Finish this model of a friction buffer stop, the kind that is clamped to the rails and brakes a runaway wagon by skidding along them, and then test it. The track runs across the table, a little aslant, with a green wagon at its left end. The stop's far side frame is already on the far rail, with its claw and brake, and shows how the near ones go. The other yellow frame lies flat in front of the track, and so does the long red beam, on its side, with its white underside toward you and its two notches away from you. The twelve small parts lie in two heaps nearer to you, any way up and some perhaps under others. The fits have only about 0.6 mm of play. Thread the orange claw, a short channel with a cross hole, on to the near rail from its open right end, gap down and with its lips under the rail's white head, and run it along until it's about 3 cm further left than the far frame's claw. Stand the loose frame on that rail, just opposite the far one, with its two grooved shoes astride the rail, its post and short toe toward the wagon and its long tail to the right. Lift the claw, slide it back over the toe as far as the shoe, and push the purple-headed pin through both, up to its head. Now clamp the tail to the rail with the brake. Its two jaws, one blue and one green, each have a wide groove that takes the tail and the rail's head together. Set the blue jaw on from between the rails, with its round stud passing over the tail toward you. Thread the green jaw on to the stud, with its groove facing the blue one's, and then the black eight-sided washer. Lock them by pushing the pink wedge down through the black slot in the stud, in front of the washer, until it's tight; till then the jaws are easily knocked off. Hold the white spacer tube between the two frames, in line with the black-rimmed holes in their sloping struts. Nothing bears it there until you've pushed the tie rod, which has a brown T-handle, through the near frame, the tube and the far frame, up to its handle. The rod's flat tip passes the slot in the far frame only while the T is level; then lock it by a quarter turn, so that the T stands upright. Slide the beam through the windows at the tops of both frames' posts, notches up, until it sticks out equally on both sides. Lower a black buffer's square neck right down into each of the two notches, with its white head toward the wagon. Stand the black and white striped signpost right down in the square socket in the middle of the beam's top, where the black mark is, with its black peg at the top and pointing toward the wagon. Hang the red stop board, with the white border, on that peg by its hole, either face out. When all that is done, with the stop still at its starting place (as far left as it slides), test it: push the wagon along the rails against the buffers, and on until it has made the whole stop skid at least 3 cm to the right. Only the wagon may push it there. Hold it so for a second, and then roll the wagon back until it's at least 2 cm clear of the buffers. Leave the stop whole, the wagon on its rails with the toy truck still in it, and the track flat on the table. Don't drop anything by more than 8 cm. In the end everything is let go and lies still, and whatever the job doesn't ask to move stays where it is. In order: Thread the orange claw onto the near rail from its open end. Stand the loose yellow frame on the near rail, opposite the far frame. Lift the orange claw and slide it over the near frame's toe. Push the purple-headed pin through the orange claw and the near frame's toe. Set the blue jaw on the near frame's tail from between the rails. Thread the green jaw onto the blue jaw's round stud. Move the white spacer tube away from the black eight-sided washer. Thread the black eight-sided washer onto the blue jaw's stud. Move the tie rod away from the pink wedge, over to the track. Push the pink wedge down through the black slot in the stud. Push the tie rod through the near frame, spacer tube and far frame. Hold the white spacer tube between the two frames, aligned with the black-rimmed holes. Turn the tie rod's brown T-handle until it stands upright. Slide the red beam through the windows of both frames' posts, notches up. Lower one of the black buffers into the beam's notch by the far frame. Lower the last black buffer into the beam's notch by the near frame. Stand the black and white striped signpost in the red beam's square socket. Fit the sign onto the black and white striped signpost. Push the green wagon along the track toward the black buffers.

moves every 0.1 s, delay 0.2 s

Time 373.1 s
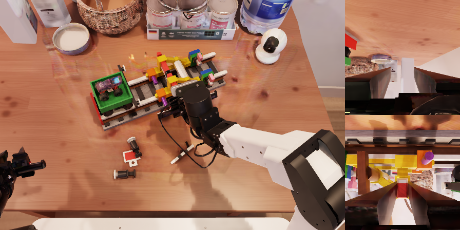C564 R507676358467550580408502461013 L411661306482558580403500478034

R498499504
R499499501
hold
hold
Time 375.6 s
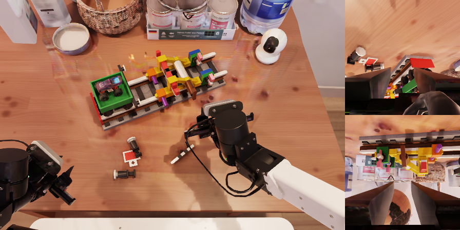C564 R528663336479551584403502474024 L440670301527576560426477563034

R524504487497506499500 L510507498499509502500
R530503483497507500500 L515509497498512502500
R535502480498508500500 L518510496497514503500
R523504487498505499500 L512507497498509502500
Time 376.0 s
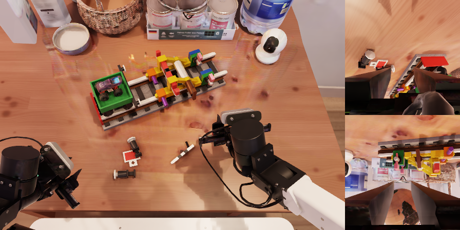C564 R538662331485552584402502482024 L444673301531578555436475572034

R523504487498505499500 L511507497499509502500
R530503483498507499500 L513509497498511502500
R535503480497508499500 L516511497498514503500
R523504487497505499500 L511508497498509502500
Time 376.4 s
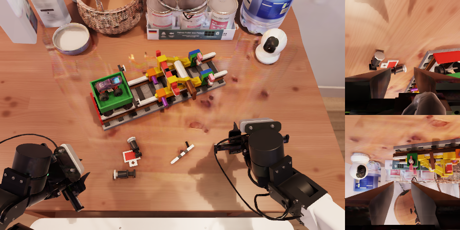C564 R548661325491552585401501489024 L449675300535580549447474581034

R522505486497505500500 L511508497499509501500
R528503483498506500500 L513510497498512502500
R534503480497507500500 L516511496498514502500
R522505486497504499500 L511507497499510501500
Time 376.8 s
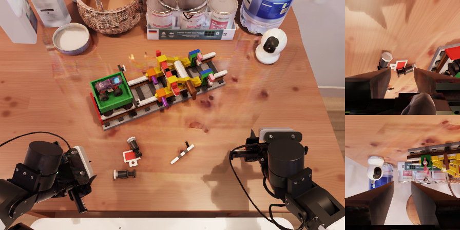C564 R558660319498553585400500497024 L453678300539582543459473587034

R521505485497504499500 L512507498499510501500
R526504483498505499500 L514510497498512502500
R529503482498506499500 L515511497498513502500
R519505486497503499500 L511506498499510501500
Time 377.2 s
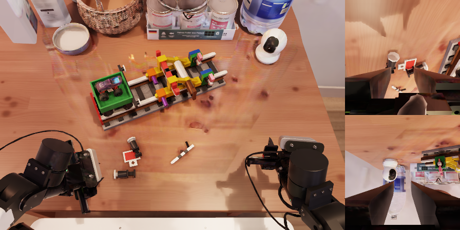C564 R569660314505554584400500506024 L457681299542584536473473593034

R514504489497502500500 L510506498499509500500
R514503490498503500500 L510508498499509500500
R513502490498503500500 L510509499499509501500
R510502492499502500500 L509507498499508501500
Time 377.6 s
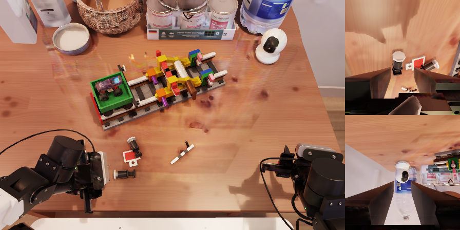C564 R577661309511556582401500513024 L461684299543585530485474595034

R508501493499501500500 L507506498499507500500
R505501496 L506504498499505499500
R504501496499501500500 L505504498498503499500
R505500496 L505506498
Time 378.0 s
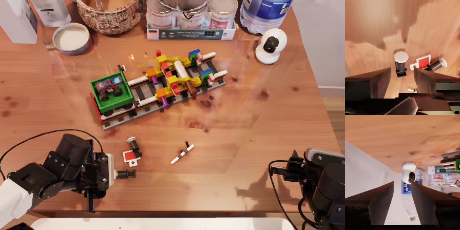C564 R581661306513557581401500516024 L464687299544586526494474596034

R507500495500502500500 L505507498
R506499495 L506507499
R503500496 L503507498
L501505497
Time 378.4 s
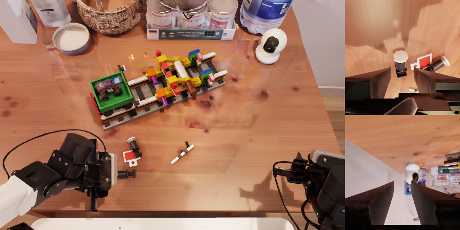C564 R583661305515557581402500519024 L465688300545585525496473596034

L500503496
L500503496
L500503496
L499503497
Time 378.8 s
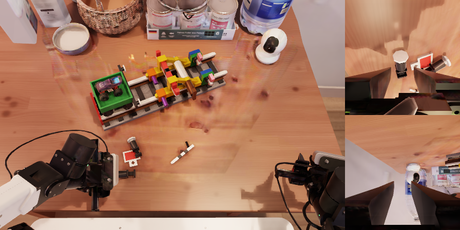C564 R584661304515557581402500519024 L466689300546585525497473596034

L499503497
L500502497
L500501498
hold
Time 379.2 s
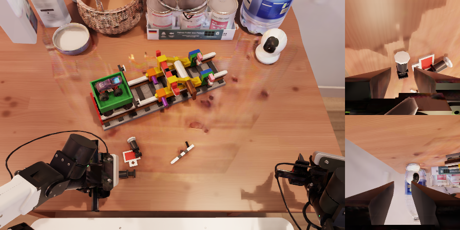C564 R584661304515557581402500519024 L466690300545586525496474597034

hold
hold
hold
L503504502
